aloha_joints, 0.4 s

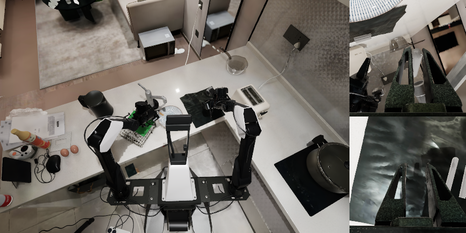R joints 12 103 -78 3 12 -16, 488 -202 113, 56 38 -74, 52 -85 -4, 20. L joints -30 92 -53 -24 2 -141, 421 121 143, 67 -46 -58, 72 60 36, 10. Camera -96 26 1042, 46 -1 -89, -2 -100 0
[-0.522, 1.611, -0.924, -0.421, 0.028, -2.456, 0.10, 0.204, 1.792, -1.369, 0.051, 0.216, -0.286, 0.19]

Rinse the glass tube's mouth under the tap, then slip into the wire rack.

[-0.522, 1.611, -0.924, -0.421, 0.028, -2.456, 0.00, 0.128, 1.851, -1.502, 0.187, 0.129, -0.212, 0.22]
